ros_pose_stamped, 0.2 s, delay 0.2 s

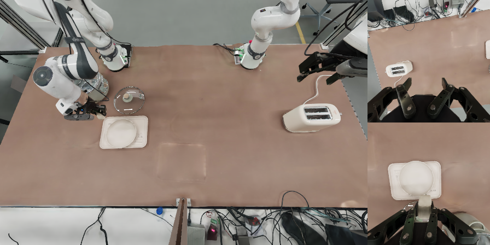R 504 -461 184, -2 1 -100, 3 -100 -1, 33. L 533 448 515, 3 1 -100, -13 -99 -1, 84. Camera 827 29 935, -34 -2 -94, 0 100 -2
right_pose: {position: {x: 0.5038, y: -0.4606, z: 0.1838}, orientation: {x: -1.000, y: -0.016, z: 0.011, w: 0.003}}
right_gripper: {position: 0.0331}
left_pose: {position: {x: 0.5332, y: 0.4476, z: 0.5153}, orientation: {x: -0.998, y: 0.063, z: -0.015, w: 0.005}}
left_gripper: {position: 0.0843}

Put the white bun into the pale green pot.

right_pose: {position: {x: 0.4545, y: -0.5048, z: 0.1955}, orientation: {x: -1.000, y: 0.020, z: 0.000, w: 0.003}}
right_gripper: {position: 0.0329}
left_pose: {position: {x: 0.5332, y: 0.4476, z: 0.5154}, orientation: {x: -0.998, y: 0.063, z: -0.015, w: 0.005}}
